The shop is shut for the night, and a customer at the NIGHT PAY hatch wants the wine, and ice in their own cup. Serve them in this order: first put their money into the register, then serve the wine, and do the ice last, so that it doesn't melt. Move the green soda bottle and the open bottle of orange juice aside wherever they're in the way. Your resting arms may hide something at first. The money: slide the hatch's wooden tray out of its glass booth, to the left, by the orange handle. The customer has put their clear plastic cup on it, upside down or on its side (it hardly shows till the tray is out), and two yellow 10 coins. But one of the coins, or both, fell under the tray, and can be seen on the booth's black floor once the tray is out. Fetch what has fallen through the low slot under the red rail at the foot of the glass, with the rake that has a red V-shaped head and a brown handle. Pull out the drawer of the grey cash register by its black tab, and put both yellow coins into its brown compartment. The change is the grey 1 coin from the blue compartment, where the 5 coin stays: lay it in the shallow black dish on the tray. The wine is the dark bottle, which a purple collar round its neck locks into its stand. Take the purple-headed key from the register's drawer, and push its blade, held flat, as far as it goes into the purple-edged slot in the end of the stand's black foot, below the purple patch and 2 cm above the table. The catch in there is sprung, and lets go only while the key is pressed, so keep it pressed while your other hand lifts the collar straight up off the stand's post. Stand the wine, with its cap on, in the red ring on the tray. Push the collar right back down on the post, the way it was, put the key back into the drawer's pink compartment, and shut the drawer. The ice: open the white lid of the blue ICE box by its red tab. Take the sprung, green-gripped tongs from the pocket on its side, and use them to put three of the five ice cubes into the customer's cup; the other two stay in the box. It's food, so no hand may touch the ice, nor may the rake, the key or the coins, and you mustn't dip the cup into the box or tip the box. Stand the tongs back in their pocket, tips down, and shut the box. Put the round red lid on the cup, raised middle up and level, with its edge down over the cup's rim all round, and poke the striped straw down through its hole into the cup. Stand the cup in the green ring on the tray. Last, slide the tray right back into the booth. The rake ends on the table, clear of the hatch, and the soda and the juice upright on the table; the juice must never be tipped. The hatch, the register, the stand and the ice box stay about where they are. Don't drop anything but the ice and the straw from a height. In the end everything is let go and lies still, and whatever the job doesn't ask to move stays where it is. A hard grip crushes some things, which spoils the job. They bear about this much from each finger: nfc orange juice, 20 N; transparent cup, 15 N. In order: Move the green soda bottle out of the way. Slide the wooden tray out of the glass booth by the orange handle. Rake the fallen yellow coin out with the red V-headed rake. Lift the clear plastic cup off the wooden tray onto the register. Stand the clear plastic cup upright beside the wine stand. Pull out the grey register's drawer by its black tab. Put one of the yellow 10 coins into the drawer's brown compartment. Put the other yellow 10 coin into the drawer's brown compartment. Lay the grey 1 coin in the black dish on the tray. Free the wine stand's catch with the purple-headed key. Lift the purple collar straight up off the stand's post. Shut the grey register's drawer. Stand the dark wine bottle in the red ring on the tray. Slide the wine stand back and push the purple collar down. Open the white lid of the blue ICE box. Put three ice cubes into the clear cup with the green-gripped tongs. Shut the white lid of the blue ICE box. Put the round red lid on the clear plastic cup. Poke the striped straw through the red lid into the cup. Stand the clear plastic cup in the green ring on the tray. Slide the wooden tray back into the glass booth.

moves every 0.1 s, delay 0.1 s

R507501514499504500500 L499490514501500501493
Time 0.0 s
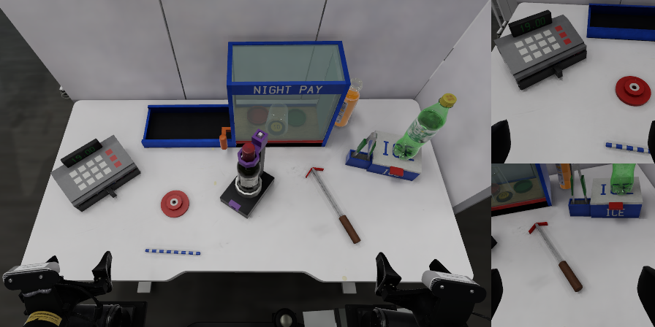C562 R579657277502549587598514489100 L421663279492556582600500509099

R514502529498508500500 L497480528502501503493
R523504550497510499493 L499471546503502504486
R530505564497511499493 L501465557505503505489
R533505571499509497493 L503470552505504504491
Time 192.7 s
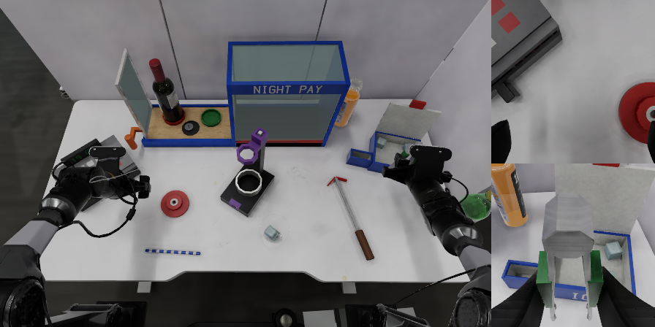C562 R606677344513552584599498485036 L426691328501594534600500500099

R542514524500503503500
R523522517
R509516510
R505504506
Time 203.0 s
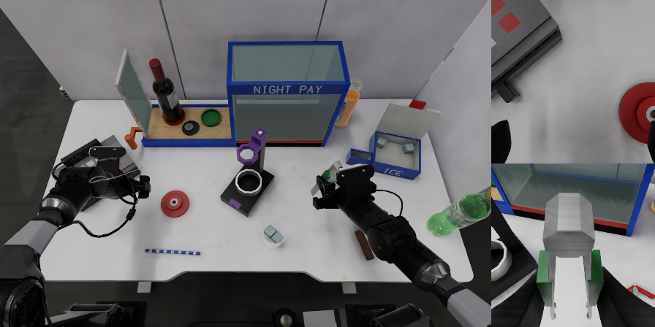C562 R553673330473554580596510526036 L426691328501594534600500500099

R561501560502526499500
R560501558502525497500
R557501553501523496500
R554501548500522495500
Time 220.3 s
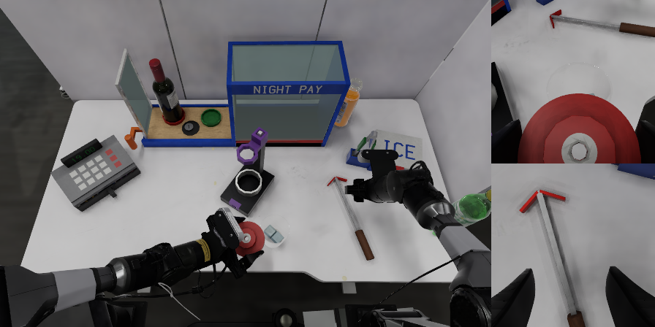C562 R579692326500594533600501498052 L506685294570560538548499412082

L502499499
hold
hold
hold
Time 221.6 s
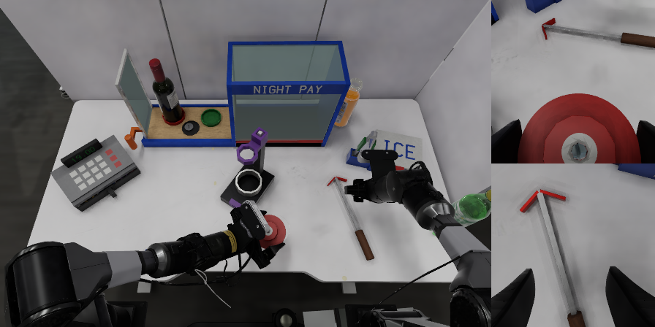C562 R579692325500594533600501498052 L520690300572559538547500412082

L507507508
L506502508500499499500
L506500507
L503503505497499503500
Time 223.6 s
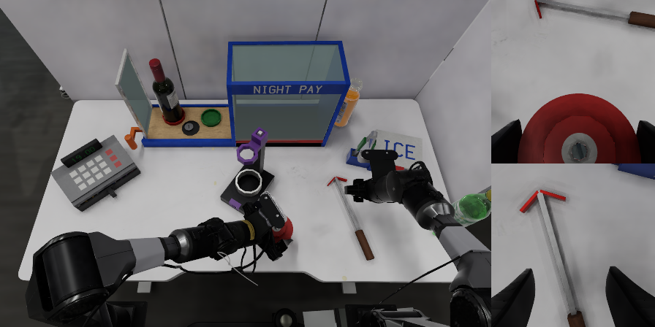C562 R579692325500594534600501498052 L524694303562572531547498412082

L498502500
L498502500
L499502500
L499502500
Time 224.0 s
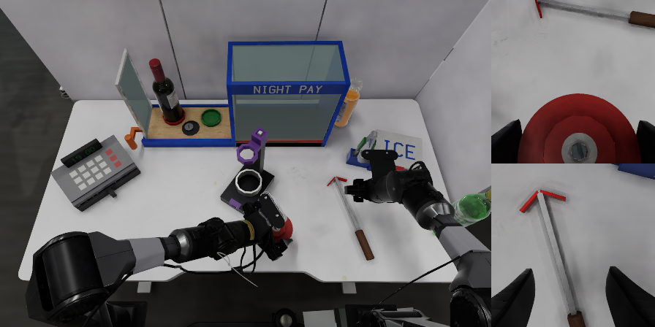C562 R579692325500594534600501498052 L524695303562572531547498412082

L499502499
L499502499
L499502500
hold
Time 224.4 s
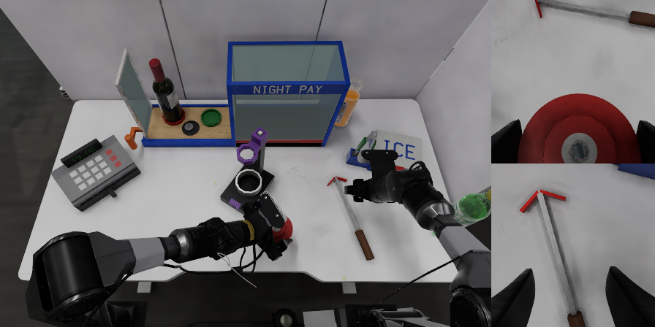C562 R579692325500594534600501498052 L524695303562572531547498412082

hold
hold
hold
L499501500500500500518
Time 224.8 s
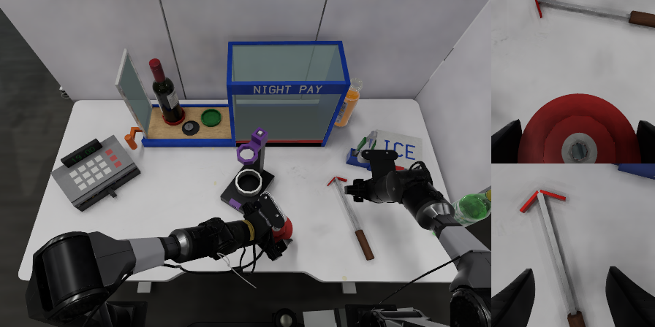C562 R579692325500594534600501498052 L524695303562572531547498412082

L499501500500500500518
L501499500500500500510
L504493500
L499481498
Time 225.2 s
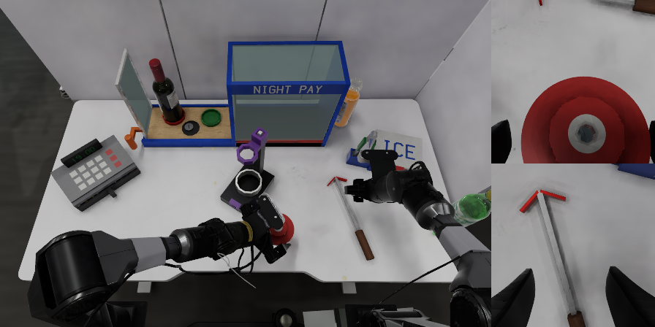C562 R579692325500594534600501498052 L522697303560574530547498412098

L493470495
L475470488500502501500
L458477482499503505500
L442494477498506512500
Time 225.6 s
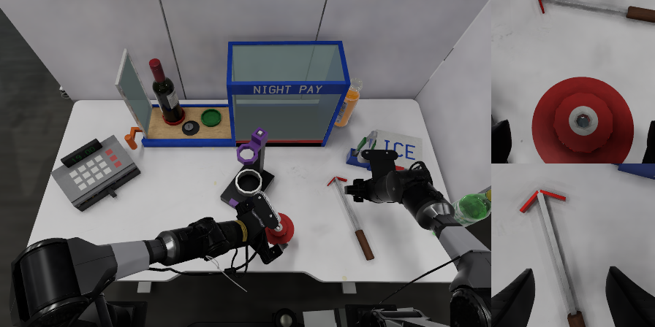C562 R579692325500594534600501498052 L518690301560574530546499411098

L434505476496507515500
L429514479495511520482
L427517482494513523482
L427520487494515528467
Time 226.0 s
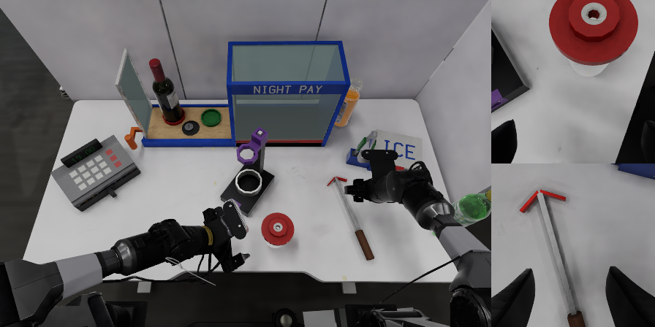C562 R579692325500594534600501498052 L495692295547586522538503408086

L427522490493517531474
L427523494493518533461
L427524496493520534472
L429525498492519534487
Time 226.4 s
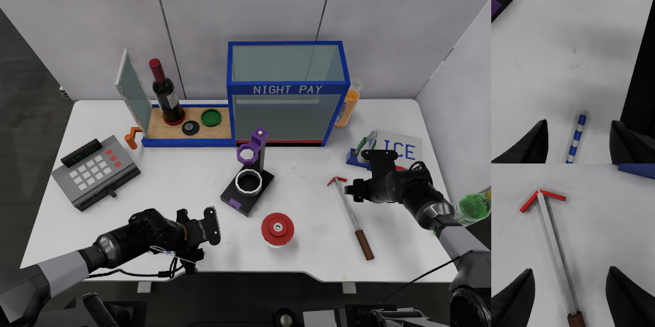C562 R579692325500594534600501498052 L471699293517598510520506402038

L431525499492518534500
L442521499493515529500
L452516499494513524500
L471509498496508515500
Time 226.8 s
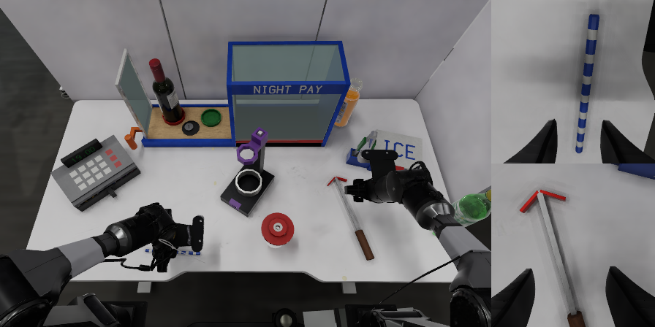C562 R579692325500594534600501498052 L451707294484599503500503400031

L485504498497504507500
L494501498498502503500
L497501497
L498501497
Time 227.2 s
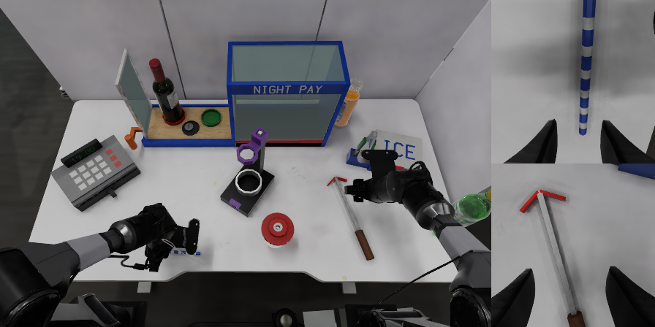C562 R579692325500594534600501498052 L446708294476597502496501400031

L498501497
L498501497
L499500498
hold
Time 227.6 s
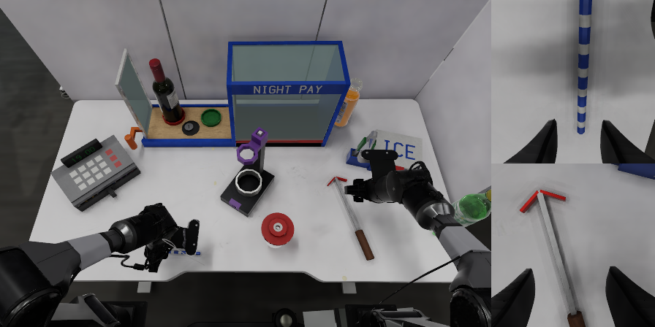C562 R579692325500594534600501498052 L445708294475597502495500400031

hold
hold
hold
L500509499
L499518497
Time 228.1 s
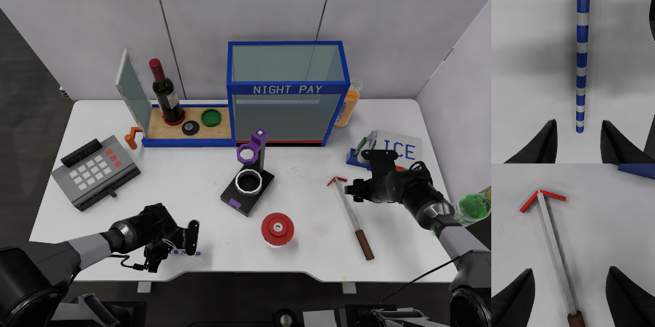C562 R579692325500594534600501498052 L445708293474597501495500400031

L500522499
L502521502
L503518504503500498500
L503516503503500498500
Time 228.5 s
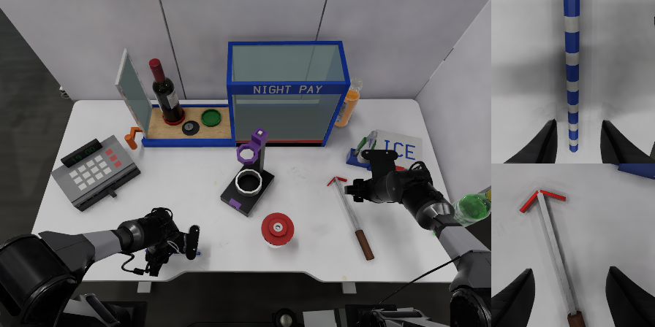C562 R579692325500594534600501498052 L444715292473596500495498400031

L503510503
L503505503
L503502503
L502502502
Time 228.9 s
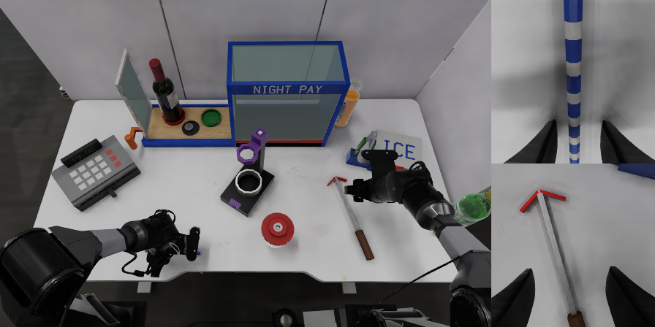C562 R579692325500594534600501498052 L444718292473596501495499400031

L502502502
L502502502
L502502501
L502502501
L502502501501500499476
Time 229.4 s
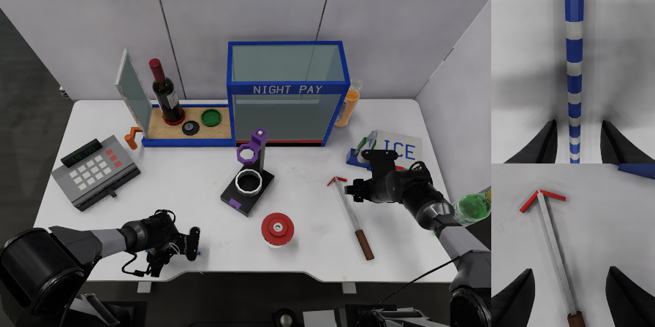C562 R579692325500594534600501498052 L444718292473596501495499400031

L503502501500500499476
L502502499500500499489
L501501498
L501501498
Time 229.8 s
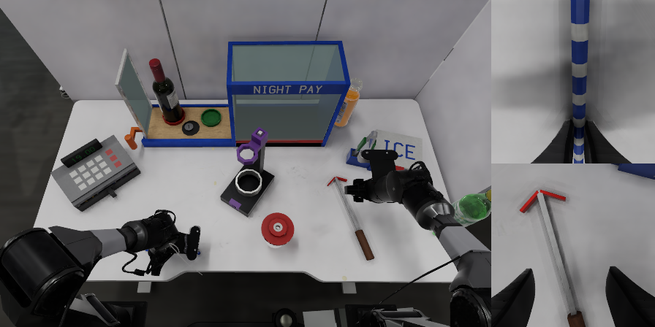C562 R579692325500594534600501498052 L444718293474596503494501400007

L501501498
L501501498
L501501498
L501501498
L501501498
L501501498
L501501498
L501501498
L501501498
hold
L501492498
L501483498
L506471499503498495500
L511461502507498491500
L525460505515497481500
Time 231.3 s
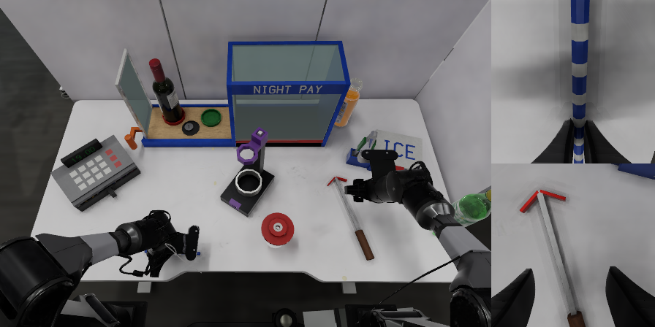C562 R579692325500594534600501498052 L445713292477597502496502400007

L535463505521496472500
L544467504523494465500
L549468504522493461500
L555464505518492459500
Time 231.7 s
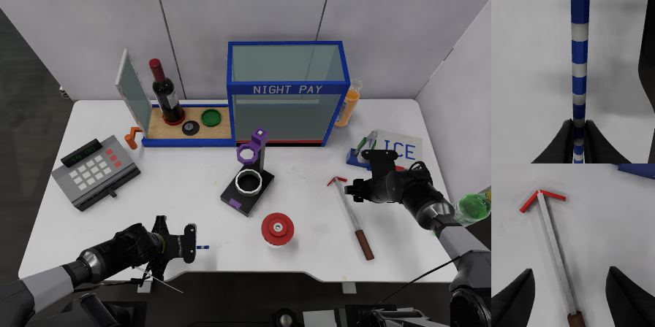C562 R579692325500594534600501498052 L455703292506597521504521402007

L559460505515492457500
L567455506510491456500
L573451507507490454500
L578449510504491453500
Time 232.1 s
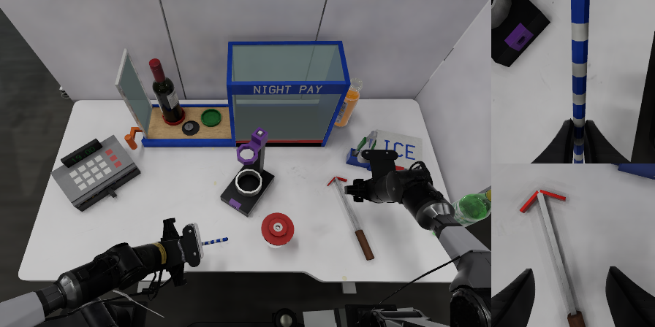C562 R579692325500594534600501498052 L475693292546581536525527407007

L579450512502493453500
L581454516501495457500
L585455519502498460500
L579460522504498466500
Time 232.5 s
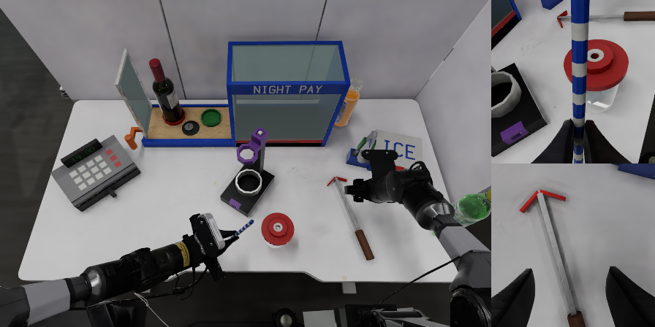C562 R579692325500594534600501498052 L500682295574553542543511410007

L571465524503497470500
L547483517503498479500
L527499509502499487500
L513500503502500492500
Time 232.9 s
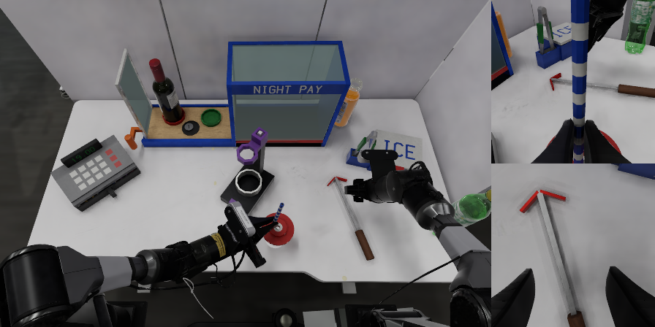C562 R579692325500594534600501498052 L520679301583532545547501412007

L508494501502500494500
L506489500501501496500
L505489500501501497500
L504490500501501497500
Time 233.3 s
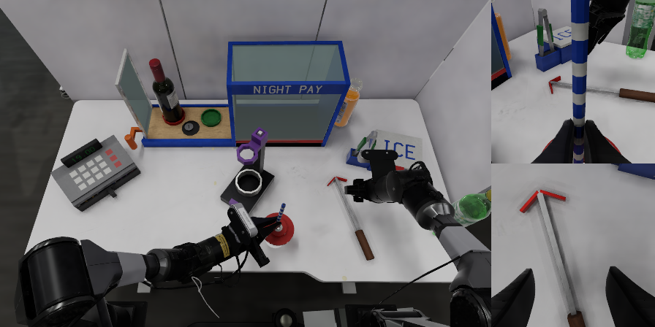C562 R579692325500594534600501498052 L521681302584529546548500412007

L504490499501501497500
L504490500501501497500
L504490500
L503491500
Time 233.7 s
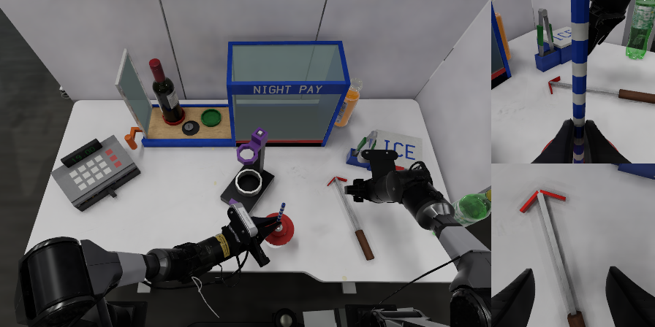C562 R579692325500594534600501498052 L522680302584529546548499412007

L502494500
L501497500
hold
hold
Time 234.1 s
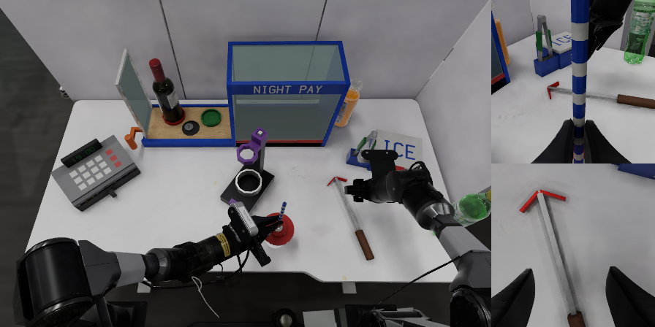C562 R579692325500594534600501498052 L522678302585527545547499412007

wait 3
L500503500
L500506500
L500509500
L499514499
L499517499
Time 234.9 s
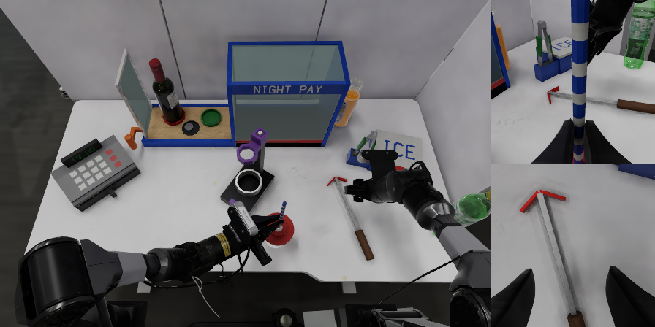C562 R579692325500594534600501498052 L523678302586524546547499412007

L498518499
L497519498
L496519498499500503500
L496516498499500503500
